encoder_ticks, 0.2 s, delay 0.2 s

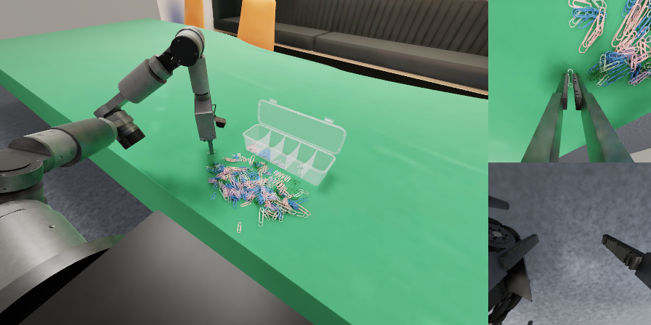R joints 68 -80 -88 -82 8 55 -5, 180 -379 -498, 10 -5 -99, 5 -100 6, 92. L joints -152 -52 133 -106 -73 121 -9, 500 417 31, 3 -2 -100, -71 -71 -1, 7. Torso joints 344. Base. Head 35 42. Camera 130 32 447, 61 43 -67, 57 -82 0
2821,1135,1045,1117,2138,2669,1994,92,323,1453,3557,837,1216,3424,1944,7,344,0,0,2048,2446,2525

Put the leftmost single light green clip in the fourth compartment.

2821,1135,1045,1117,2138,2669,1994,92,330,1451,3516,802,1218,3441,1830,4,344,0,0,2048,2445,2525
